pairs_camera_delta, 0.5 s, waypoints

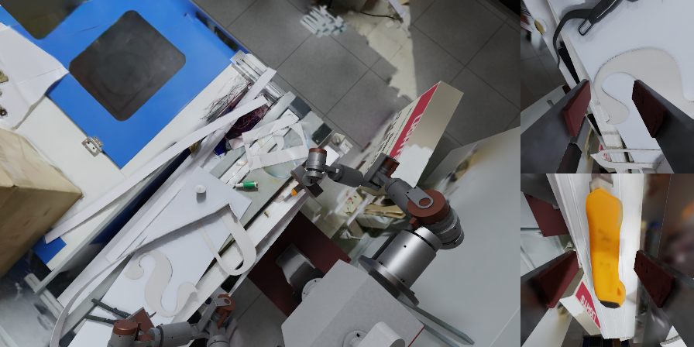R 197 53 1291, 0 16 99, -64 -76 12, 58. L -412 582 1089, 0 16 99, -56 -82 13, 44. Camera 1271, 0 -16 -99

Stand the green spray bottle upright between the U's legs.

R: position x=-50 y=-15 z=-99 rotation rx=+1.3 ry=+4.9 rz=+7.8 grip=-1 | L: grip=+1
